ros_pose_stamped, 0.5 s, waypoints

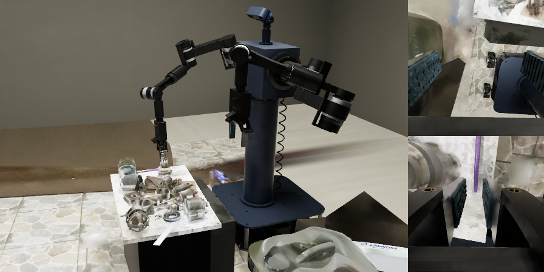R 481 -159 52, 0 17 -99, 0 -99 -17, 18. L 324 408 333, 2 -1 -100, 7 -100 1, 84. Camera 951 1737 894, -32 -88 -34, -94 34 0
right_pose: {position: {x: 0.4812, y: -0.1587, z: 0.0520}, orientation: {x: -0.996, y: -0.001, z: -0.001, w: 0.084}}
right_gripper: {position: 0.0178}
left_pose: {position: {x: 0.3241, y: 0.4079, z: 0.3328}, orientation: {x: 0.999, y: 0.037, z: 0.010, w: 0.006}}
left_gripper: {position: 0.0844}

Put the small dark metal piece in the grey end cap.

right_pose: {position: {x: 0.4829, y: -0.1596, z: 0.0548}, orientation: {x: -0.996, y: 0.000, z: -0.002, w: 0.084}}
right_gripper: {position: 0.0187}
left_pose: {position: {x: 0.4536, y: 0.3224, z: 0.2575}, orientation: {x: 0.993, y: 0.108, z: 0.026, w: -0.037}}
